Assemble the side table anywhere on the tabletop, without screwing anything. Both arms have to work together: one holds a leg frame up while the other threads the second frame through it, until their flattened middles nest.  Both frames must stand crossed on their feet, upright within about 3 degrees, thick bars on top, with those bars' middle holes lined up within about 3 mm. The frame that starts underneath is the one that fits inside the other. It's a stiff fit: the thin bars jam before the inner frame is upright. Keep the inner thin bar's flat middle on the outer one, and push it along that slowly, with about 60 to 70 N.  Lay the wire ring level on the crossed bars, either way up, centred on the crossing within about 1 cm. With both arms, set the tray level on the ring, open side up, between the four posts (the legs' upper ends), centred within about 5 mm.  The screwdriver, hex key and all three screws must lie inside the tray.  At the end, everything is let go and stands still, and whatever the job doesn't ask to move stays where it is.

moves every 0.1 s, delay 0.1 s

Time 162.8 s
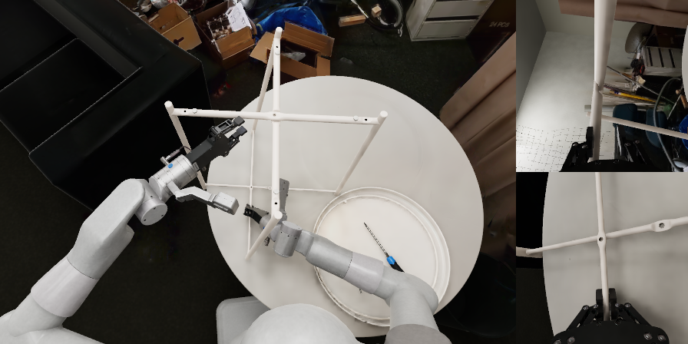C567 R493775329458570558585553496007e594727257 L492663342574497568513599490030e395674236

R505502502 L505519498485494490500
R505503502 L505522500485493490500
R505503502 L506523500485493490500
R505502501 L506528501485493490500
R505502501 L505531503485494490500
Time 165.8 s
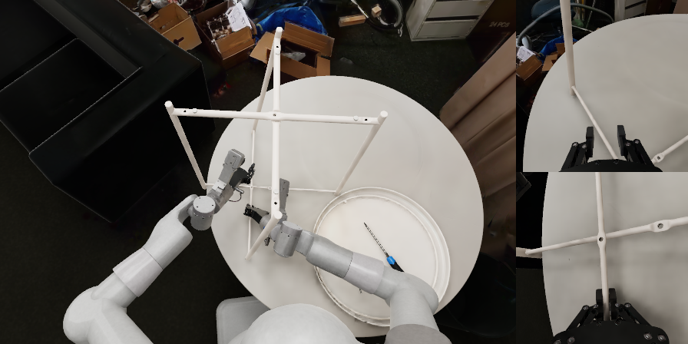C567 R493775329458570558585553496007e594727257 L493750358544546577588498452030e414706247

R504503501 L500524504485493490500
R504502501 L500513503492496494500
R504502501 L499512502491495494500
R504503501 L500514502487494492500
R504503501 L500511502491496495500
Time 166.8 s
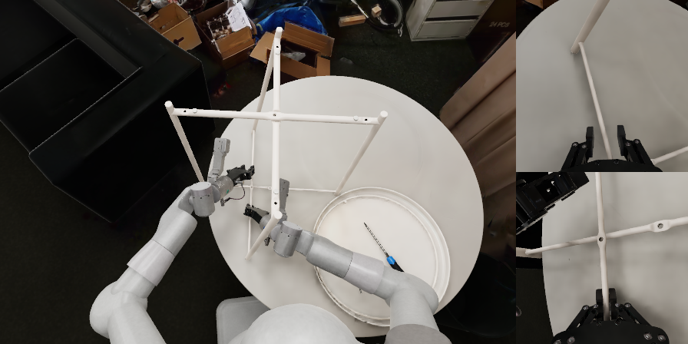C567 R493775329458570558585553496007e594727257 L493764361545562564588459477030e423712251

R504502501 L500506501490495493500
R504503501 L501506501488494492500
R504503501 L500506500485493491500
R504502501 L501501501492496494500
R504502501 L499499502
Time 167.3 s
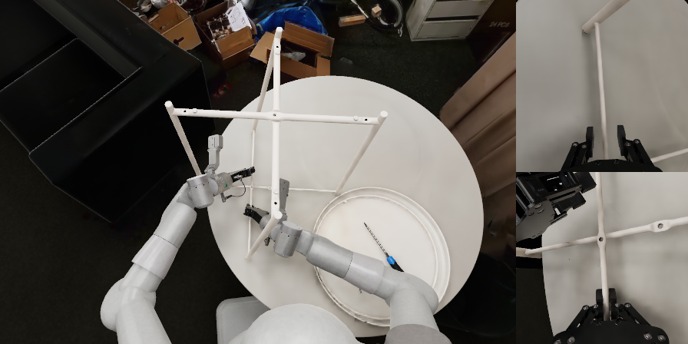C567 R493775329458570558585553496007e594727257 L493767360549568555583444496030e427713253

R504503501 L500500501
R504503501
R504502501
R504502501
R504503501
R504503501
R504502501
R504502501
R504503501
R504503502
R504502501
R502501501 L503506504500500500494
R500500500500500500494 L506511508500501500494
L505508505
L504506505
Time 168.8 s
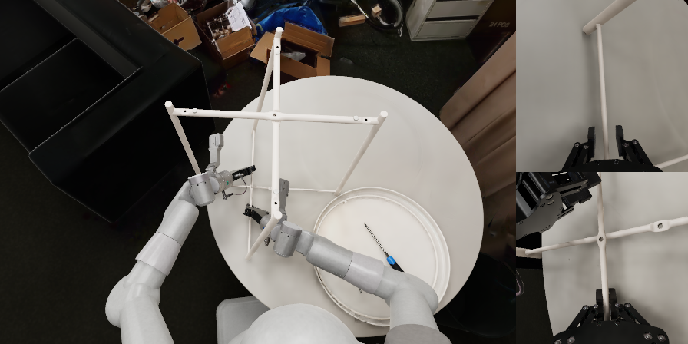C567 R493775329459570558585553496007e594727257 L494770363550568554582443496025e430714255

L505508506
L506508505
L504505503
L503504503
L503503503
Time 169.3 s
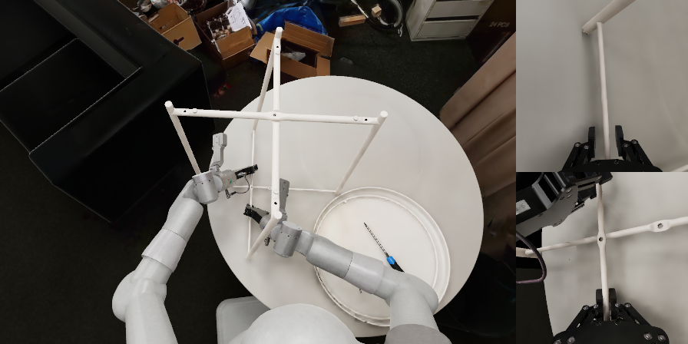C567 R493775329459570558585553496007e594727257 L496773365550568554582443496025e433713257

L503504503
L503504503
L503504503
L502502502
L501500501500500500476
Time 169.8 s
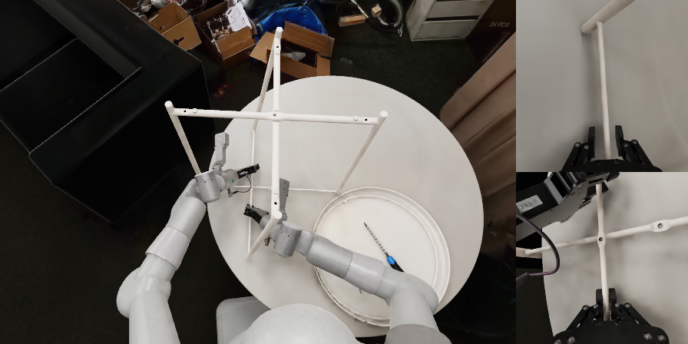C567 R493775329459570558585553496007e594727257 L498775366550568554582443496025e435713259

L500499501500500500476
L500499500500500500486
L499500500500500501494
L499500500500500501494
L500500500500500500494
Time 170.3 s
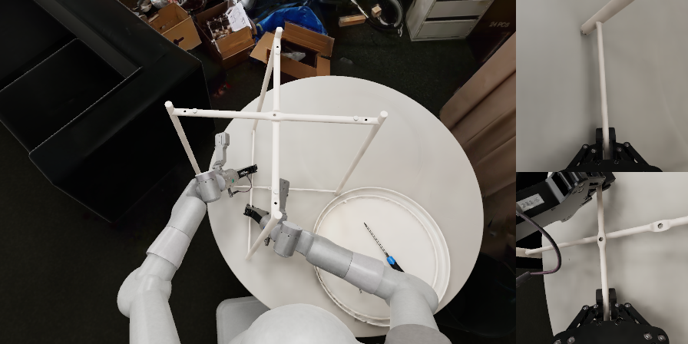C567 R493775329458570558585553496007e594727257 L498775366550568554582443496007e436713259

hold
hold
hold
R500501500 L500501500
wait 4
R501501501 L500501500
R501501502 L501501500
R502501502 L501501501
R502502503500501499494 L502501501
R502502503 L502500501
R502502503 L501500501500501500494
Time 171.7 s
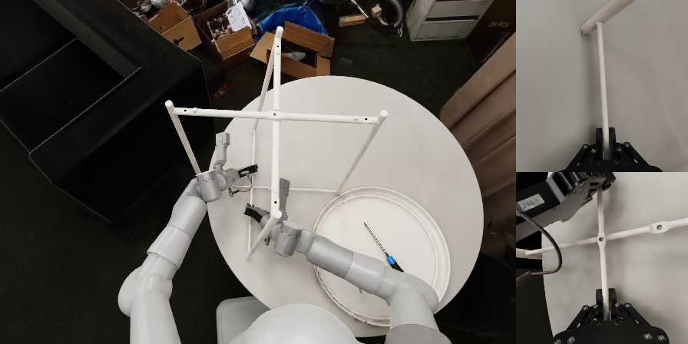C567 R494775330459570558585553496007e594727257 L498775367550568554582443496007e436713260

R502502503 L501500501
R502502503
R502502502
R502502502
R502502502
R502502502
R502502502
R502502502
R502502502
R502502502
R502502502
R502502502
R502502502
R502502502
R502502502
R503503502 L502501500
R503504502500501498494 L503501501
R504505501 L504501500500501500494
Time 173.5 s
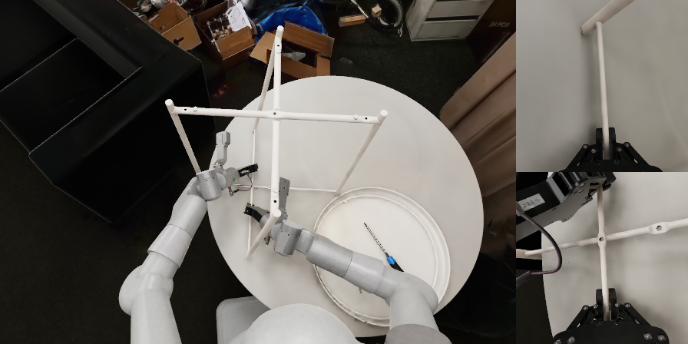C567 R494775330459570558585553496007e594727257 L499775368550568554582443496007e437713260

R505506501 L505500499
R506506500499501498494 L506500499500501499494
R507507500 L507499498
R507507500 L508499498
R507507500499501497494 L508499498
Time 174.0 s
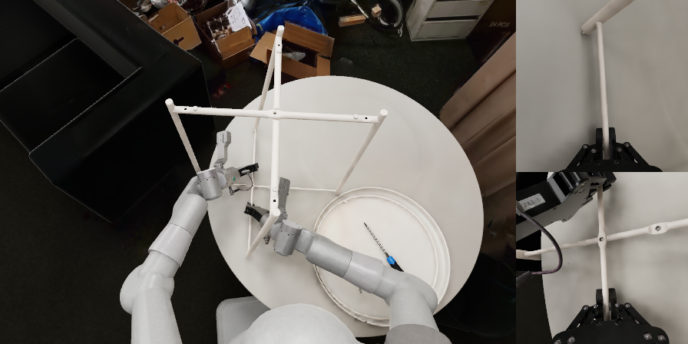C567 R494775331459570558585553495007e593727257 L499775368550568554582443495007e437712261

R507508501499501497494 L509498498500502498494
R508508501499501497494 L509498498
R507508500 L508498497
R507508500 L508498497
R507508500 L508498497
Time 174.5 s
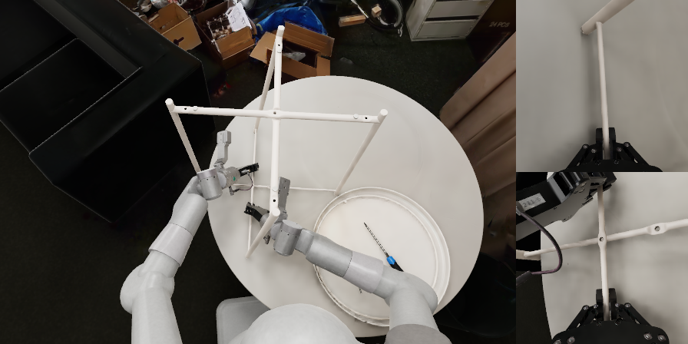C567 R494775331460570559585553495007e593727257 L499775368550568553582443495007e438712261

R507508500 L508498497
R507508500 L508498497
R507508500 L508498497
R507508500 L508498497
R507508500 L508498497
R507508500 L508498497
R507508500 L508498497
R507508500 L508498497
R507507500 L508498497
R507508500 L508498497
R508508501 L510498498
R509507501 L512498498
R510507502 L513497498
R510507502499501497494 L513497498
R510507502499501497494 L512497498
R510507502499501497494 L512496498
R510507502499502498494 L512496498
R510507502499502498494 L512496498
R510507502499502497494 L512496498
R509507502499501497494 L512496498
R509507502 L511496498
R509507502 L511496498
R509506502 L511496498
R509506502 L511496498
R509507502 L511496498
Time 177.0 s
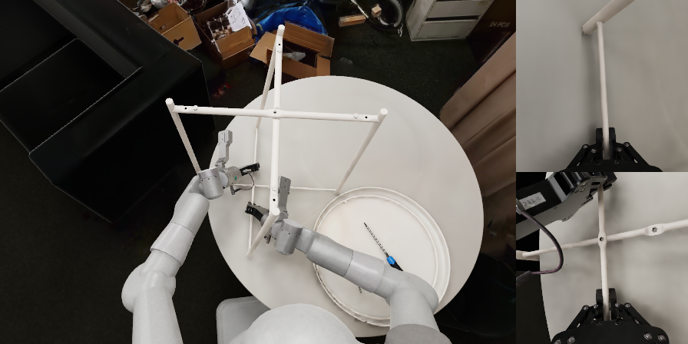C567 R495775331460571558585552495007e594726258 L500775368550568553582443495007e439712261

R509507502 L511496498
R509506502 L511496498
R509506502 L511496498
R509507502 L511496498
R509507502 L511496498
R509506502 L511496498
R510507502 L512496498
R512507502 L514496497
R512506502500502498494 L514495498501501497494
R512506503500502497494 L514494499501501497494
R512505504500502497494 L514493499501502497494
R512505504500502497494 L514493499501502497494
R512505504500502497494 L514492499501502497494
R512505504500502497494 L514492499501502497494
R511505504500502497494 L514492499501502497494
R511505504500502497494 L513493499501502497494
R511505504500502497494 L513493499501502497494
R511505504500502497494 L513492499501502497494
R511505504500502497494 L513492499501502497494
R511505504500502497494 L513493499501502497494
R511505504500502497494 L513493499501502497494
R511505504500502497494 L513492499501501497494
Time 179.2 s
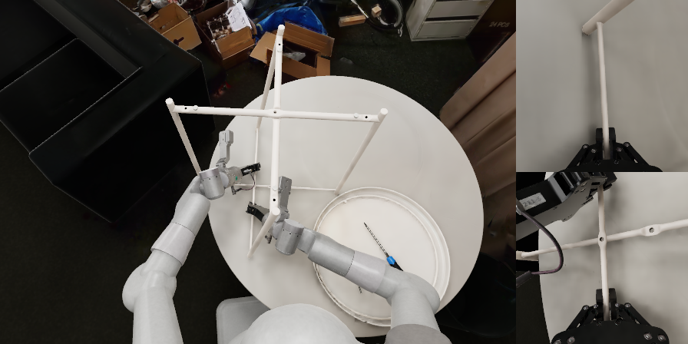C567 R495775331460571558585552495007e595726257 L501775368550568554582443495007e439712261

R511505504500502497494 L513492499501501497494
R511505504500502497494 L513493499501502497494
R511505504500502497494 L513492499501502497494
R511505504500502497494 L513492499501502497494
R511505504500502497494 L513493499501502497494
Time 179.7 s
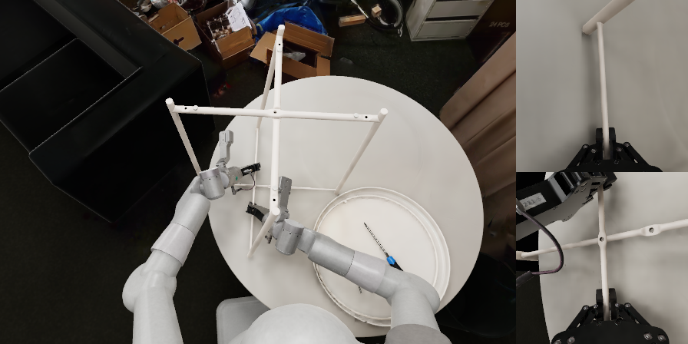C567 R496775331460571558585552495007e595726257 L501775368550568554582443495007e439712261

R511505504500502497494 L513493499501502497494
R511504504500502497494 L513492499501502497494
R512505504500502497494 L514493499501502498494
R513506503500502497494 L515494498
R513505503500502497494 L515494498501502498494
R513505504500502498494 L515493499501502497494
R512505504500502498494 L515492499501501497494
R512505504500502497494 L515492499501501497494
R512505504500502497494 L514492499501502497494
R512505504500502497494 L514492499501502497494
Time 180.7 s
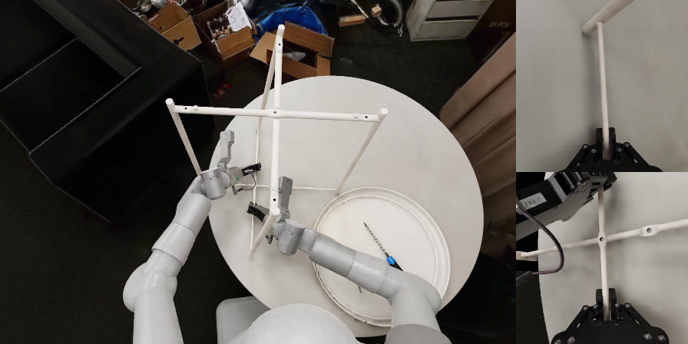C567 R496775331460570558585553496007e595726257 L502775368550568554582444496007e439712261

R512505504500502497494 L514493499501502497494
R512505504500502497494 L514493499501502497494
R511505504500502497494 L514492499501502497494
R511505504500502497494 L513492499501502497494
R511505504500502497494 L513493499501502497494
R511505504500502497494 L513493499501502497494
R511505504500502497494 L513492499501502497494
R511504504500502497494 L513492499501502497494
R511504504500502497494 L513493499501502497494
R511505504500502497494 L513493499501502497494
R511505504500502497494 L513492499501502497494
R511504504500502497494 L513492499501502497494
R511505504500502497494 L513493499501502497494
R512505504500502497494 L514492499501502497494
R512505504500502497494 L515492499501502497494
R513505504500502497494 L515493499501502497494
R513505505500502497494 L515493499501502497494
R513505504500502497494 L516493499501502497494
R513505504500502497494 L516493499501502497494
R514505504500502497494 L516493499501502497494
R513505504500502498494 L516493499501501497494
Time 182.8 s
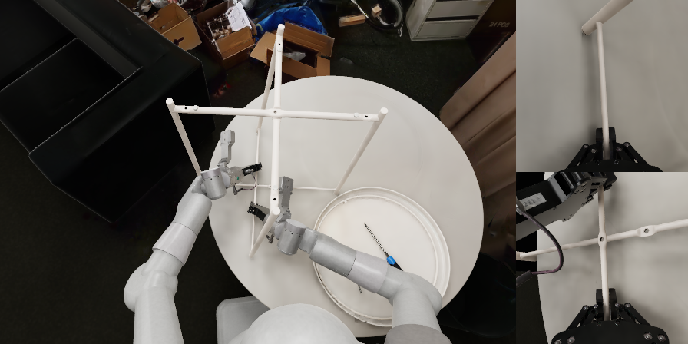C567 R497775331460571558585552496007e596726257 L502775368550568554582443495007e440712262

R513505504500502498494 L516493499501501497494
R513505504499503497494 L516492499501502497494
R513505504499503497494 L516492498501502497494
R514505504500502497494 L516493498501502497494
R514505504500502497494 L517493498501502497494
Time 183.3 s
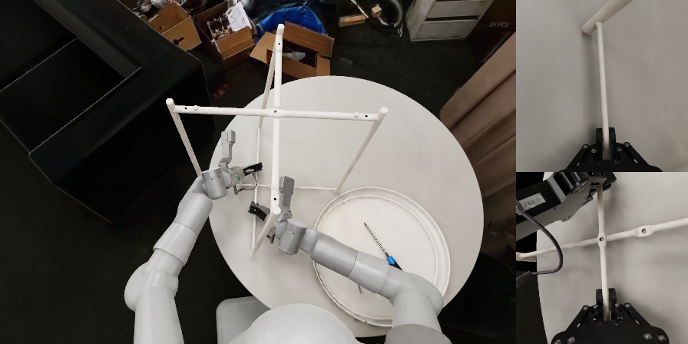C567 R497775331459570558585553496007e596726257 L503775368550568554582443496007e440712262

R514505504500502497494 L517493499501502497494
R513505504500503497494 L516493499501502497494
R513505504500503497494 L516493499501502497494
R513505504500502497494 L516493498501502497494
R512505504500502497494 L515492498501502497494
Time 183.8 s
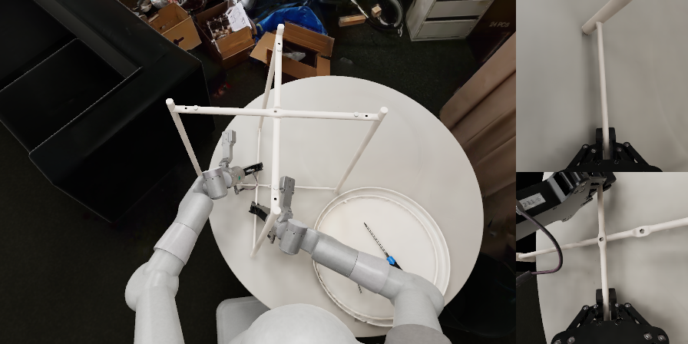C567 R498775331460570558585553496007e597726257 L503775368550568554582443496007e440712262

R512505504500502497494 L515493498501502497494
R512505504500502497494 L515493498501502497494
R512505504500502497494 L515492498501502497494
R512505504500502497494 L515492498501502497494
R512505504500502497494 L515493498501502497494
R512505504500502497494 L515493498501502497494
R512505504500502497494 L515492498501502497494
R512505504500502497494 L515492498501502497494
R512505504500502497494 L515493498501502497494
R513506504499503497494 L517493497501502497494
R514507504499503497494 L519493496501503497494
R514508505499503497494 L521493495501504497494
R515508505499503497494 L523494495500504497494
R516509505499503497494 L525494494500504496494
R517510505499503497494 L526494493500504496494
R518510505500503497494 L528494492500504496494
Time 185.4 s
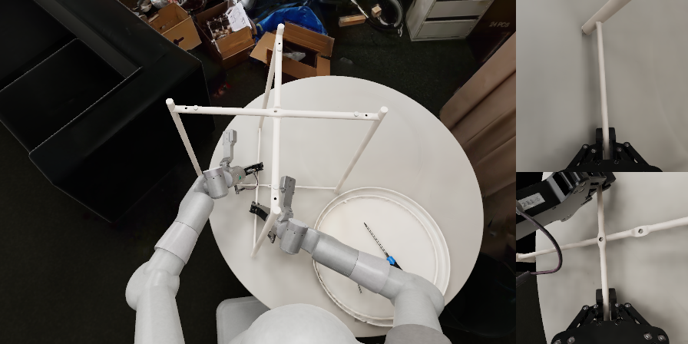C567 R498775331459570558585553495007e597726257 L503775369549569553583444495007e441712262

R520510505500503496494 L530493492500505496494
R521510505499503496494 L531493492500505496494
R522511505499503496494 L533493492500505495494
R523511505499503495494 L534493491500505495494
R524511504499503495494 L535493491501505495494
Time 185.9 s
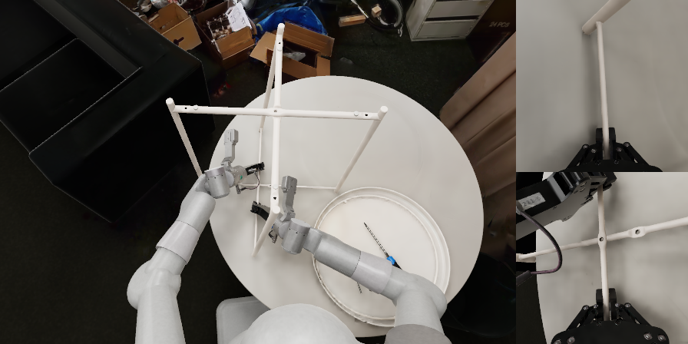C567 R499775332458570558584554496007e598725256 L505775369549569553583444495007e442712263

R525511504499504495494 L535493491501505495494
R526511504499504496494 L536493491500504495494
R525510504499503496494 L535493491500504495494
R524510504499503496494 L533493492500504495494
R520508503500503496494 L528494493500504496494
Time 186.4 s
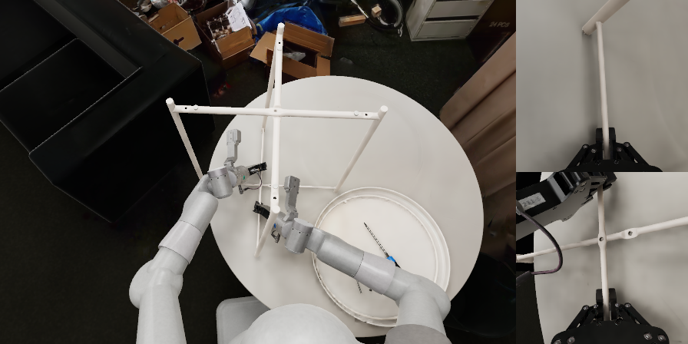C567 R501775332458570558584554495007e600725256 L507775369549569553583444495007e443712263

R517508503500503496494 L524495494500503496494
R515507502500502496494 L521495494500503497494
R514507503499502496494 L520495494500503497494
R513506502499502497494 L518496495500502497494
R511505502500502497494 L516496496500502497494
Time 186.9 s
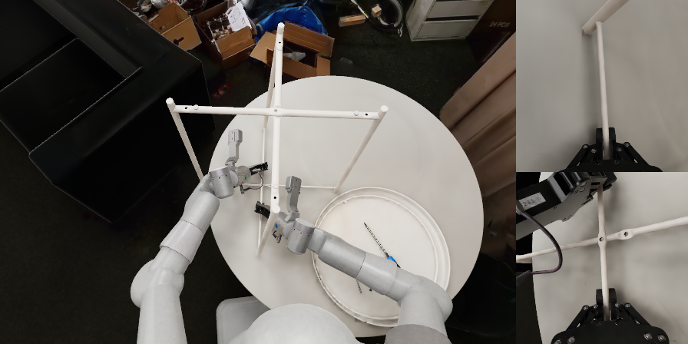C567 R502775332458570558584554496007e601725255 L508775369549569553583444495007e443712263

R510505501500502497494 L514497496500502497494
R509505501 L513497496500502497494
R509505501 L513497496500502497494
R510505501 L513497496500502498494
R510505501 L513497496500502498494
R509505501 L513497496500502497494
R509505501 L513497496500502497494
R510505501 L513497496500502498494
R510505501 L513497496
R509505501 L513497496500502498494
R509505501 L513497496500502498494
R510505501 L513497496500502498494
R510505501 L513497496500502498494
R509505501 L513497496500502498494
R509505501 L513497496500502497494
R509505502499502497494 L515496496500503497494
R508505502499502497494 L518495495501503497494
R509506503499502497494 L520494495501503496494
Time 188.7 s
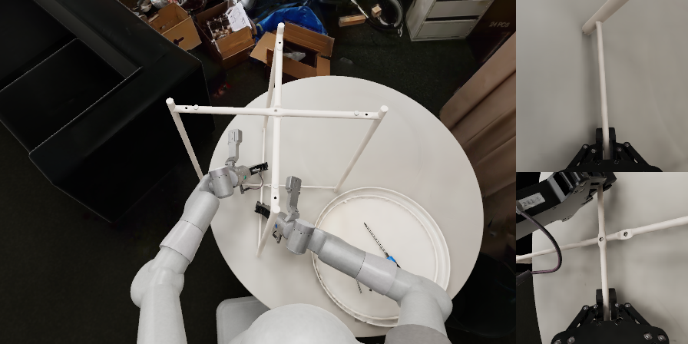C567 R502775332459570558584554495007e601725255 L508775369550569553583444495007e443712263

R510506503499502497494 L522494494501504496494
R511507503499502497494 L524493494500504496494
R512507504499503497494 L526493493500504495494
R513507504499503497494 L528492493500504495494
R514508504499503497494 L530492493501504495494
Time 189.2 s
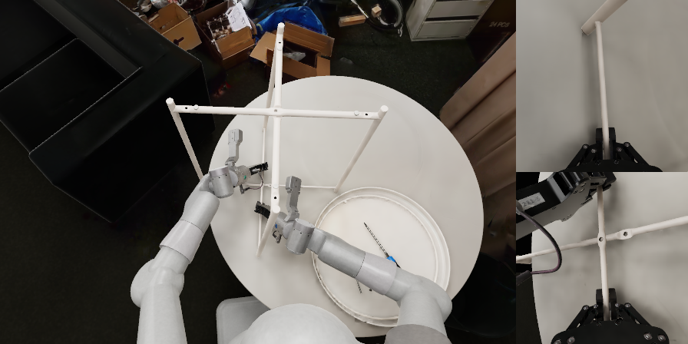C567 R502775332459570558584554495007e601725255 L508775369550569553583444494007e444712263

R516508504500503496494 L532492492501504495494
R517508504500503496494 L534491492501505495494
R518508504499503496494 L536491492500505494494
R519509504499503496494 L537491491500505494494
R520509504499503496494 L539490491500505494494
R521509505499503496494 L540490491500505494494
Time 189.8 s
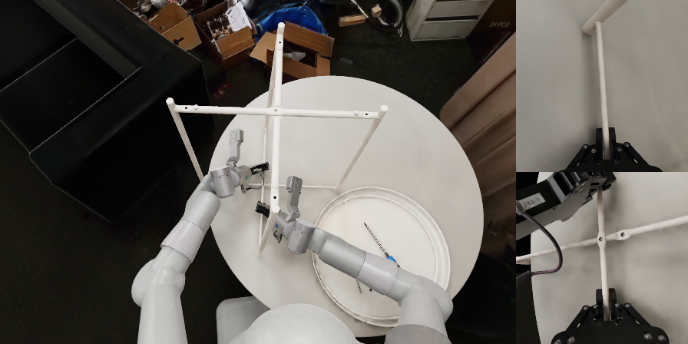C567 R503775332459570559584553495007e601724255 L509775369550569553583444494007e444712263

R522509505499503496494 L541490491501505494494
R522509505500503496494 L542490491501506494494
R523509505500503496494 L541490491500505494494
R524510505499503496494 L540491491500505494494
R524511505499503495494 L537492491500505495494
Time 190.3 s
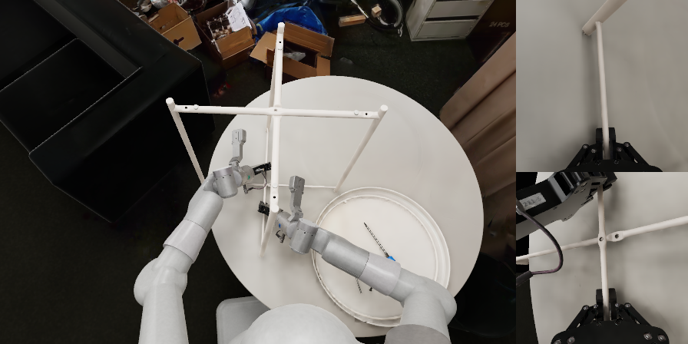C567 R505775332459570558584554495007e603724255 L511775369550569553583444494007e445712264

R524511506499504495494 L534493491500505495494
R500500500500500500494 L500500500500500500494
R500500500 L500500500
R498500500 L507495498
R498500501 L506495499
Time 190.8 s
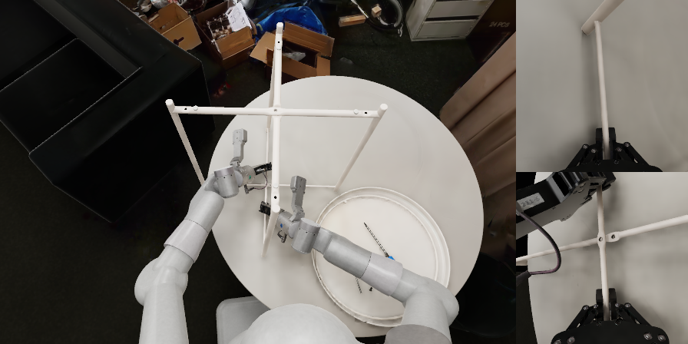C567 R506775332459570558584554495007e604723254 L511775369549569553584445494007e446712264

R498500501 L506495499
L506495499
L506495499
L507495499
L507495499
L507495499
L507495499500502497494
L507495499500502497494
L506496499
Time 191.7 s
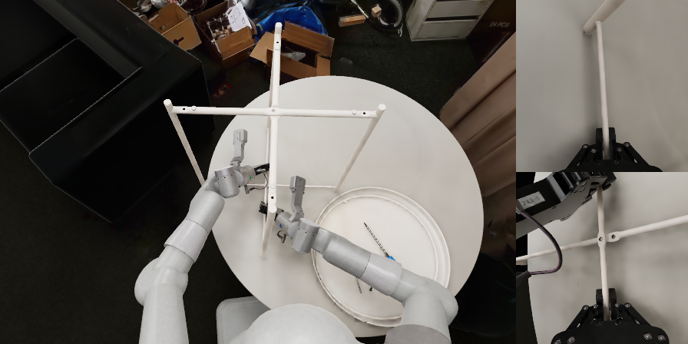C567 R506775331459571558584553495007e603724255 L511775369549570552584445495007e446712264

L506495500
L506495500
R502501502 L507496499
R503503502500501499494 L509496498
R505504502 L511496498
R507505502500501498494 L513495498
R508506502 L514494498501502497494
R509507503499502497494 L516493497501503497494
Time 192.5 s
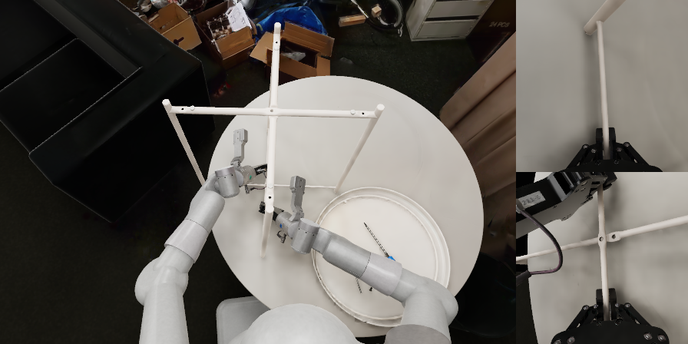C567 R506775331459570558584554495007e603724254 L511776369549570552584446495007e446712264

R510506503499502497494 L517492497501503496494
R511506504500502497494 L519492498501503496494
R512506505500502497494 L519491498501502496494
R514506506500502497494 L519491498501502496494
R514505506500503497494 L519490499501502496494
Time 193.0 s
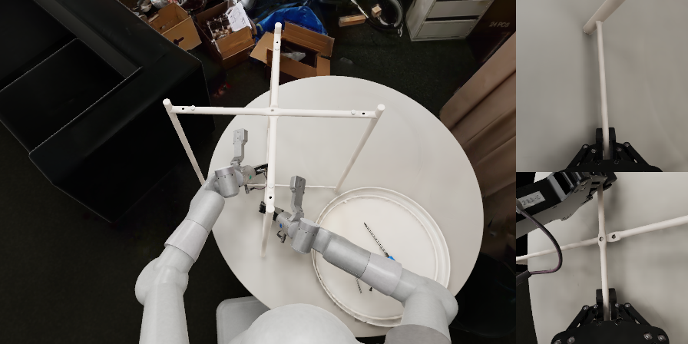C567 R506775331459570558584554495007e603724255 L511775369549570552584446494007e446712264

R515505507500503497494 L520489499502502496494
R515505508500503497494 L520488500502502496494
R515504508500503496494 L520488500502502496494
R515504508501503496494 L521487500502503496494
R515504508501503497494 L521487500502503495494e502495504
R515504508501503497494 L520487499502503495494
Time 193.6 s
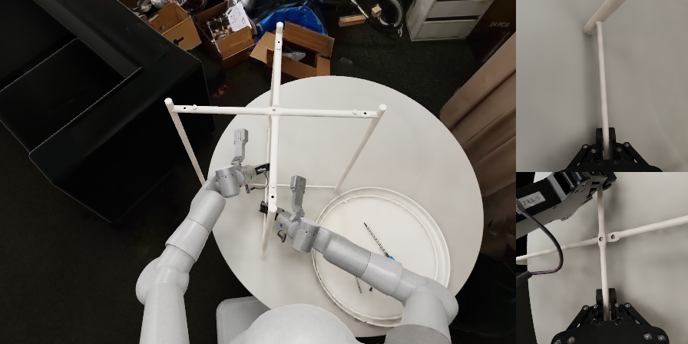C567 R506775332459571558584553495007e604723255 L512775369549570553584446495007e446712264

R514504507500503497494 L519487499501503496494
R513504507500503497494 L519487499501503496494
R513504507500503497494 L519487499501503496494
R514504507500503497494 L519487499502502496494
R514504507500503497494 L519487499502502495494
